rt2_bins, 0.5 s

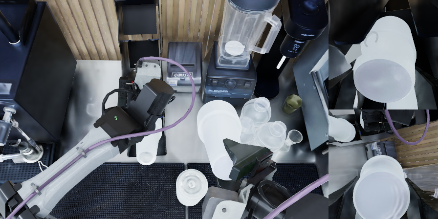R 143 -89 463, 62 71 -33, 63 -20 75, 56. L 380 98 260, 85 13 -51, 3 -98 -20, 67. Camera -3 4 948, 45 3 -89, 3 -100 -2

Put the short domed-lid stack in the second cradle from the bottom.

0 128 128 128 128 128 128 212 129 128 127 128 129 128 178
